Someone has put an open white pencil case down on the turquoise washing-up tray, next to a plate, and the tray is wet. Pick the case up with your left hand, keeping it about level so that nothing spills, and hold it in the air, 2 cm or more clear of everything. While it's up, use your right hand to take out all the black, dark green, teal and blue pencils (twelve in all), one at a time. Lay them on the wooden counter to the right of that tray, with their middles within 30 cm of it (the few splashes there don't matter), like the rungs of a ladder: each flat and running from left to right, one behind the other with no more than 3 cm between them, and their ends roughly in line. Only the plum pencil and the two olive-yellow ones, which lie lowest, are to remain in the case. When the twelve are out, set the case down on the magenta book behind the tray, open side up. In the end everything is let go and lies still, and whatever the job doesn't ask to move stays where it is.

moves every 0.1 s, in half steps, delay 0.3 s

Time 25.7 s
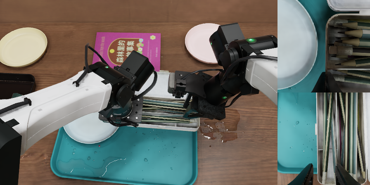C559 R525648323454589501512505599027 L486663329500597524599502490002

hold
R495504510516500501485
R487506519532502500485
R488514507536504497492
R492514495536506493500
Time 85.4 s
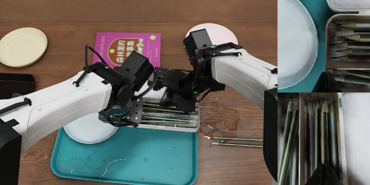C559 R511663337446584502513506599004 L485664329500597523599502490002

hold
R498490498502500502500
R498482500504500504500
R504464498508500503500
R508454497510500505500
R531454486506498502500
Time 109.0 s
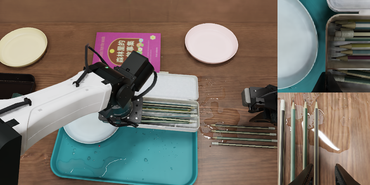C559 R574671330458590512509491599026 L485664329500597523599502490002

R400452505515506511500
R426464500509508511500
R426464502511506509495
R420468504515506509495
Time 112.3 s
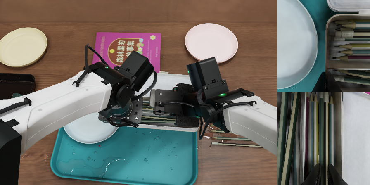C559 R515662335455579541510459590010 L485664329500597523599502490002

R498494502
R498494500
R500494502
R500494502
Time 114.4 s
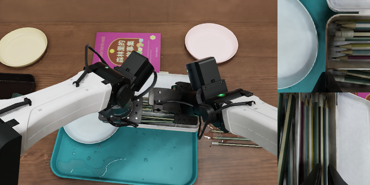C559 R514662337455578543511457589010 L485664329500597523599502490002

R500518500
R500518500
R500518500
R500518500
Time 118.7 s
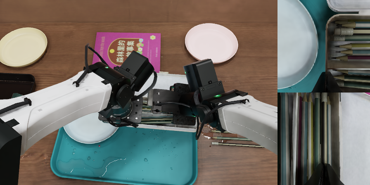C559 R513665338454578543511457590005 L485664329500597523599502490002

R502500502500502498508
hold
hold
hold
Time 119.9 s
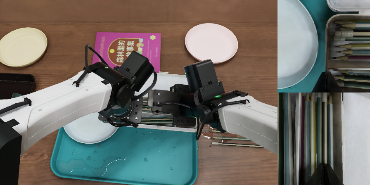C559 R514665337455579542511458590004 L485664329500597523599502490002

R523438484494498504500
R525450492481496507500
R525452510475494510500
R516442525477492514500
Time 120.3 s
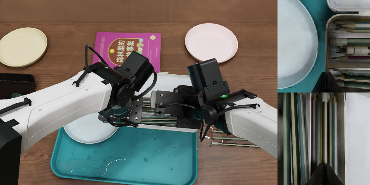C559 R516661332457581539511462592004 L485664329500597523599502489002

R512446523477492516500
R512448525477492516500
R512446527475492518500
R510446531475492518500
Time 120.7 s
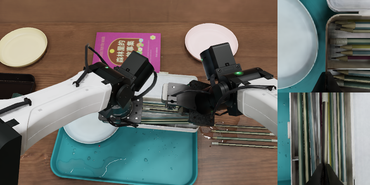C559 R523658329458588521514483598004 L485664329500597523599502489002

R500456532491492517500
R492468529505492514500
R489474519509492511500
R491476515507494510500
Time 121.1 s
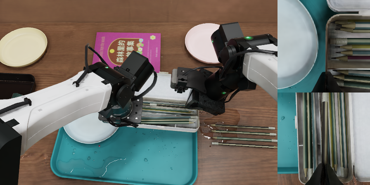C559 R528653330455589502514505599004 L485664329500597523599502489002

R491478517507494510500
R491478517507496510500
R493484513505496508500
R496490506502498506500
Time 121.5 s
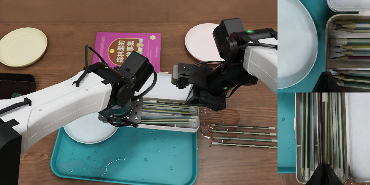C559 R527652331454589501513505599004 L485664329500597523599502489002

R498496502
hold
hold
hold
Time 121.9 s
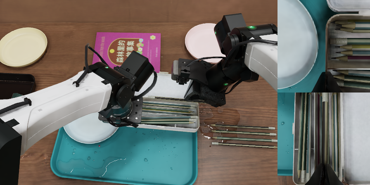C559 R526649333450587503511503599004 L485664329500597523599502489002

hold
R530500500
R560502498500500498500
R576502498
R578502500506496498500
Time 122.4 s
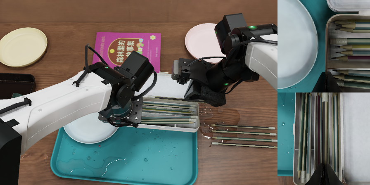C559 R527649333450586502511503599004 L485664329500597523599502489002

R578502498506494498500
R576502498506494498500
R578504500506492496500
R580506502506492496500
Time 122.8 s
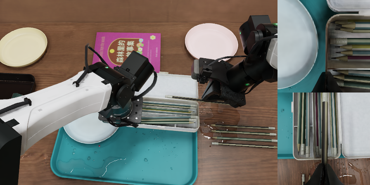C559 R539650332450587503514505599004 L485664329500597523599502490002

R578508502504492496500
R578518502504492496500
R580528502504492494500
R576532500504492494500
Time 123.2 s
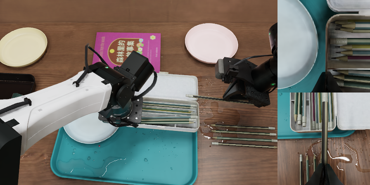C559 R553650333450586504514504599004 L485664329500597523599502490002

R562550497501492492500
R548566496501492492500
R536574495499492492500
R523588486496494494500
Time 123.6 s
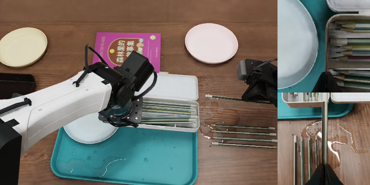C559 R565653334450586505514503599004 L485664329500597523599502490002

R513592481494496494500
R506588477492496497500
R502568476492498497500
R502560478492498497500
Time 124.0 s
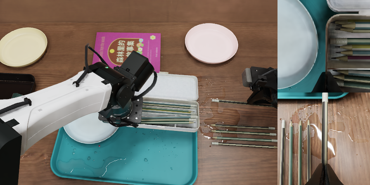C559 R571663336451587507511499599004 L485664329500597523599502490002

R500552478492498497500
R500550478492498497500
R500546478492498497500
R500542478494500496500
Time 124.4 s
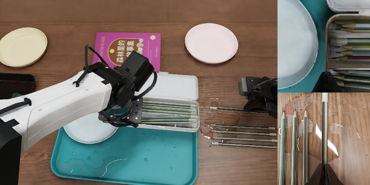C559 R572672336452587506510499599004 L485664329500597523599502490002

R500536478494500496500
R500534478492500497500
R501534480492500497500
R501536480492500497500
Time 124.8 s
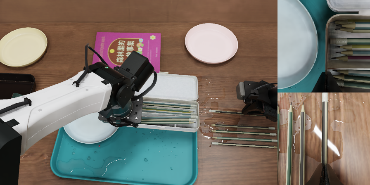C559 R572676336452587506510499599004 L485664329500597523599502490002

R500534478492500497500
R498528476492500497500
R498522478492500497500
R500520478492500497500
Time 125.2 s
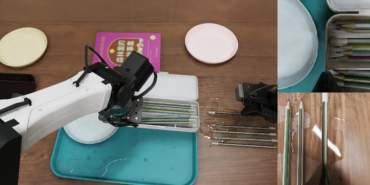C559 R572679336452587506510499599004 L485664329500597523599502490002

R501520480494500496500
R501520480494500496500
R501514484494500498500
R501508490
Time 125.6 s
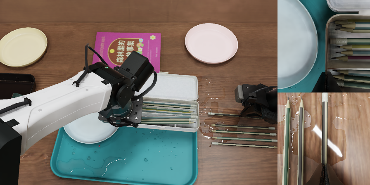C559 R572680335452588505510499599004 L485664329500597523599502490002

R500504496
hold
hold
hold
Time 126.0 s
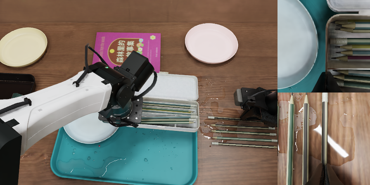C559 R572682333453588503510501600004 L485664329500597523599502490002

R484472499510500497522
R470444498522500494522
R458414503531500492512
R451390516539500491500
R436402509536502495495
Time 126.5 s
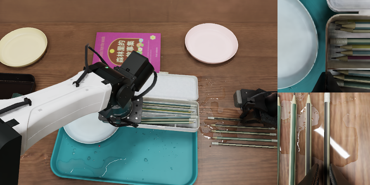C559 R571682332453588504510501599019 L485664329500597523599502490002

R423424492528502502495
R418442480521502506495
R416444480521502506495
R416440482523504506495
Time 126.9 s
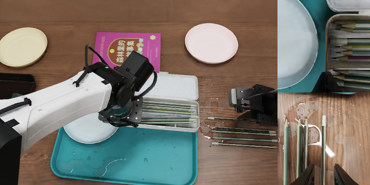C559 R565670331459589520509482598023 L485664329500597523599502490002

R416440482521504506495
R418444480521504506500
R418448480521506506500
R424452478518506505500
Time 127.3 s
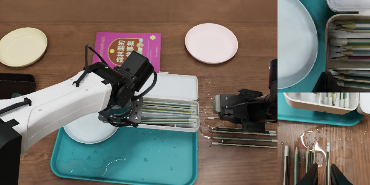C559 R552664327459586529508471595015 L485664329500597523599502490002

R424456480516508505500
R431464483516508505500
R439472487514508503500
R451476490512510503500
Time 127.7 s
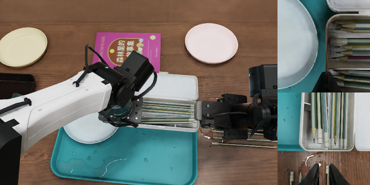C559 R539658323457582539507460592013 L485664329500597523599502490002

R469480494508508501500
R478488500504508502500
R478494504504506502500
R474498502504504504500
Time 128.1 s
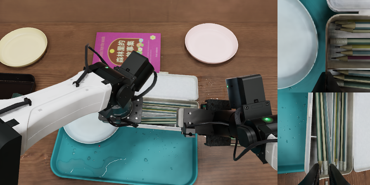C559 R530655321456578544507454589013 L485664329500597523599502490002

R476502500
R480504499
R482506499
R484506501
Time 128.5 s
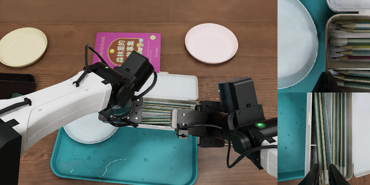C559 R526656321457577547509452587013 L485664329500597523599502490002

R484508501
R488502501
R490496499
R492490501
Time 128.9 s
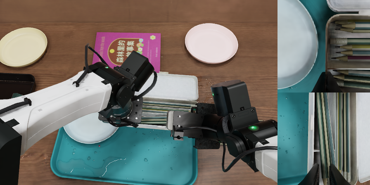C559 R524658321458577547510453587013 L485664329500597523599502490002

R490490501
R490490501
R490490501
R494490500
R496490502
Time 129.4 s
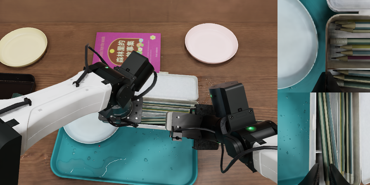C559 R524659321458578547510453588013 L485664329500597523599502490002

R496490502
R498490502
R498492502
R500494502
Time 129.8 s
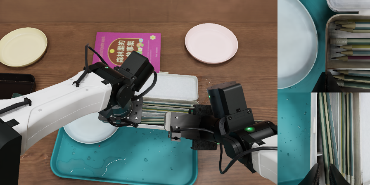C559 R523659321458578546511453588013 L485664329500597523599502490002

hold
hold
hold
R498502504500494498500
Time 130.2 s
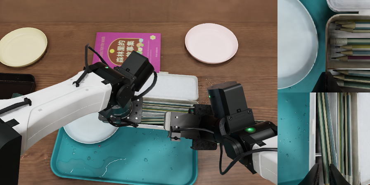C559 R523658321457577547511452587013 L485664329500597523599502490002

R498504504500488496500
R498506506500484494500
R495508508498482494500
R493504513498486496500
R495500514500490500500
R497498510500494502500
R497496510
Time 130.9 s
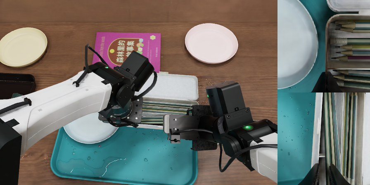C559 R523660320457579544504453588013 L485664329500597523599502490002

R497494510
R499494510
R499494510
R499494508
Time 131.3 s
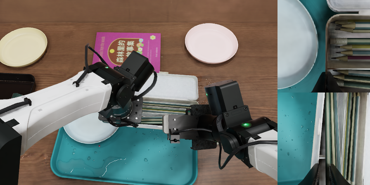C559 R522661321457579543502453588013 L485664329500597523599502490002

R498496504
hold
hold
hold
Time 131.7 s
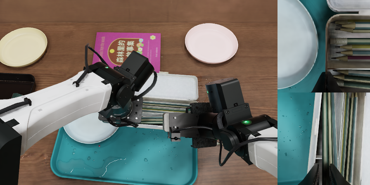C559 R522660322456579543502453588013 L485664329500597523599502490002

hold
R500506502
R498510504498500498500
R498508504
R498502504
